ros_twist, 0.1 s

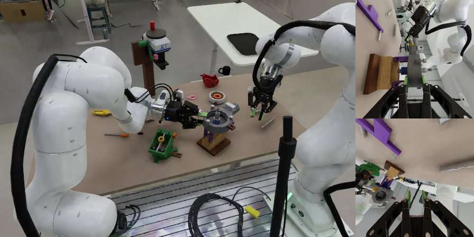R 318 -335 100, -57 53 -63, -38 -85 -37, 37. L 325 -94 137, -53 -85 -1, 0 -1 100, 41. Camera -397 231 834, 72 -21 -66, -28 -96 0

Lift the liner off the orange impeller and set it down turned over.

right_twist: {linear: {x: 0.000, y: 0.000, z: 0.000}, angular: {x: 0.00, y: 0.00, z: 0.00}}
right_gripper: {position: 0.038}
left_twist: {linear: {x: -0.002, y: 0.001, z: -0.018}, angular: {x: 0.00, y: 0.00, z: 0.00}}
left_gripper: {position: 0.001}
